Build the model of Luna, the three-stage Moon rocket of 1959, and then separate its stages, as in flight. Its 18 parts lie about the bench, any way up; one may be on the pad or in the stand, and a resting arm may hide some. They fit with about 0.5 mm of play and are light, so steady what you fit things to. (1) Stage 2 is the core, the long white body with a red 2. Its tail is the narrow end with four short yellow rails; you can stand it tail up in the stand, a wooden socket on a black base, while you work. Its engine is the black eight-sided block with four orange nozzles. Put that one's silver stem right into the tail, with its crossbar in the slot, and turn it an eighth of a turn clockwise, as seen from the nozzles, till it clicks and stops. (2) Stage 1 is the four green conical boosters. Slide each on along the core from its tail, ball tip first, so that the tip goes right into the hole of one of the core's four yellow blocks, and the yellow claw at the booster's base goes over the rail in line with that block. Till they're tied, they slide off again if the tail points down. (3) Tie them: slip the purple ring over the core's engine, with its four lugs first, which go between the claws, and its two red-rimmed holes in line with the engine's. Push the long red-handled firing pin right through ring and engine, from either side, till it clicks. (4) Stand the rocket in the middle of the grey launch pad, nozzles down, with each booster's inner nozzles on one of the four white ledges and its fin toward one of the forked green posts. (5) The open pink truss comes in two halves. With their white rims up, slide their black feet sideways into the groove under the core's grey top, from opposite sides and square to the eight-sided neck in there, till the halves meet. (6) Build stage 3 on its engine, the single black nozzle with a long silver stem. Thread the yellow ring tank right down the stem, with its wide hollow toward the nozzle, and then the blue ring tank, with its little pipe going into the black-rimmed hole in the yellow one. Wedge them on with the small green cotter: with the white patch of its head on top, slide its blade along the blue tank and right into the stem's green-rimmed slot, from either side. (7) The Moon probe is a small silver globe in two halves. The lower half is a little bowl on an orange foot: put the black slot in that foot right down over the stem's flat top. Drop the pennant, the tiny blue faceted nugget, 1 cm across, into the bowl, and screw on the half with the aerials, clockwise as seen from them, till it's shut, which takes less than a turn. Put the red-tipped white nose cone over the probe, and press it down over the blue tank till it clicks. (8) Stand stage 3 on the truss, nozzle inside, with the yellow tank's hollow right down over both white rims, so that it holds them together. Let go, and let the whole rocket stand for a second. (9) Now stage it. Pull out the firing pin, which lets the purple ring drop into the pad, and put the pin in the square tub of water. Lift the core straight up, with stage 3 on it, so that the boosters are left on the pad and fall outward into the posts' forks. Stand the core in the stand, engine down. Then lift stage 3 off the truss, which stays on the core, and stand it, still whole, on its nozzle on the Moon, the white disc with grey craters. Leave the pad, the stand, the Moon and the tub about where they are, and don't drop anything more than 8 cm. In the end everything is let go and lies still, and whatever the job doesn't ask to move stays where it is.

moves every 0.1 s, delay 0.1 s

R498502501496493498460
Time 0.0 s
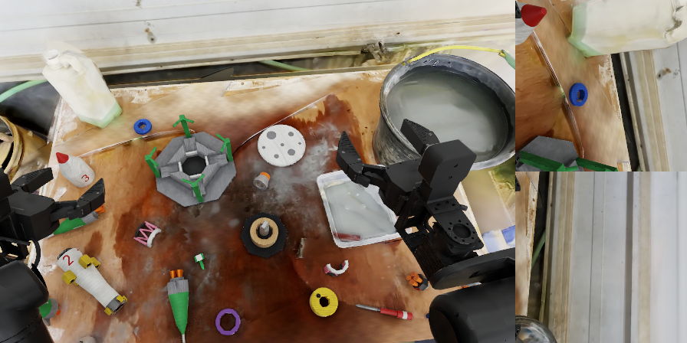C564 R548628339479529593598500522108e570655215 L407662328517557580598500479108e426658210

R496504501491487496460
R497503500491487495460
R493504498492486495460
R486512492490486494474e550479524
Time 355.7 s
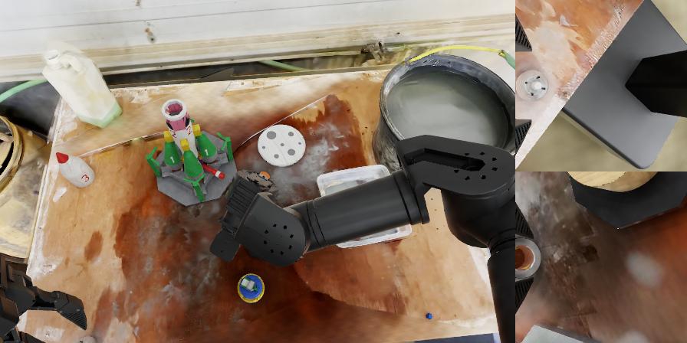C564 R500688336517583554413487547036e568601289 L411677249535587464428500431062e366589208

R501501500500500500466
R501501499500500500466
hold
hold
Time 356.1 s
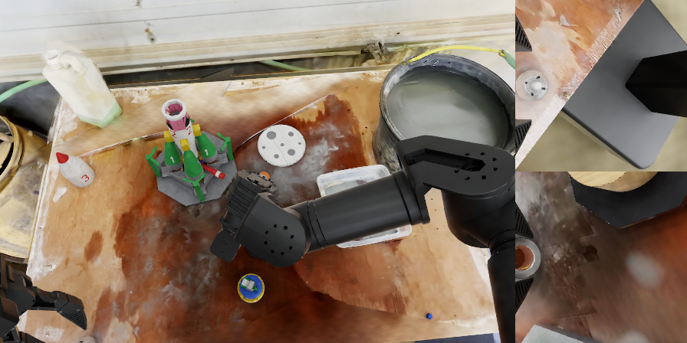C564 R500688336516582554412487547036e568601289 L411677249535587464428500431062e366589208

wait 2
R501489500
R501477500
R499473495497501504490
R498476488493503508490
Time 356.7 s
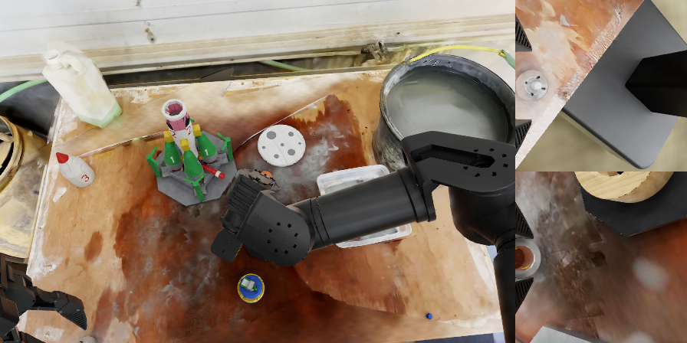C564 R501683334517584552413488547036e570599289 L411677249535587464428500431062e366589208

R500481483489504510490
R500482481488504512490
R500483480488505512490
R500485478488505512490
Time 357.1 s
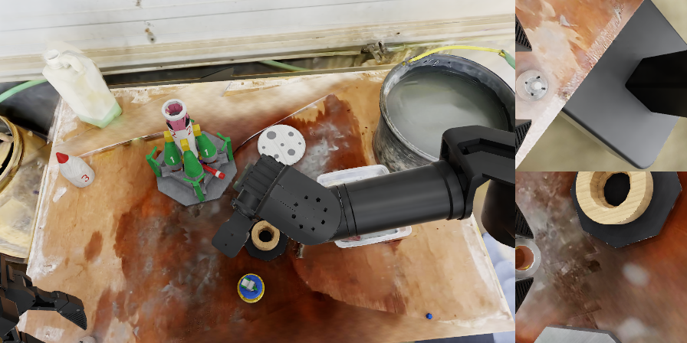C564 R502677326508593536418486555036e580597287 L411677249535587464428500431062e366589208

R499486478488504512490
R500486478488504512490
R500486479488505512490
R500487479488505512490
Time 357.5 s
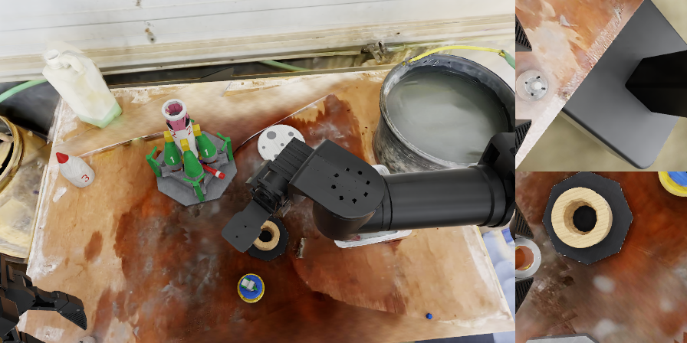C564 R503673316494598517424485563036e590598282 L411677249535587464428500431062e366589208

R500488479488505512490
R501489479488505512490
R501489479488504512490
R502490479488504512490
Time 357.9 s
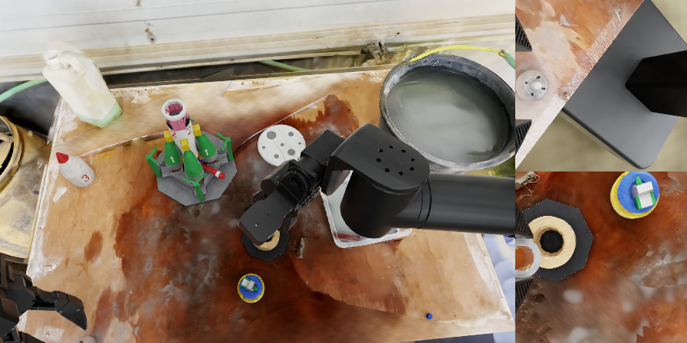C564 R503669305479598498431486571036e599601276 L411677249535587464428500431062e366589208

R502491479488505512490e519510479
R502492479487505511490e518510479
R501493478487505511490
R502493480488505511490
